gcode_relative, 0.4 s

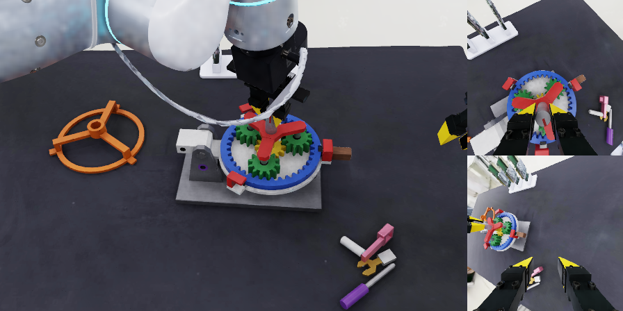R 589 -322 170, 21 41 -89, 8 -91 -40, 39. L 672 -51 159, 14 -12 -98, -63 -77 1, 20. Camera 128 17 686, 66 0 -75, -4 -100 -3

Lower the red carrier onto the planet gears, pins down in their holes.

T1 G91 G1 X0.0 Y0.0 Z0.0 A0.0 B0.0 C0.0 S40.0
T2 G91 G1 X-0.3 Y-0.2 Z-4.0 A0.0 B0.0 C0.0 S0.0
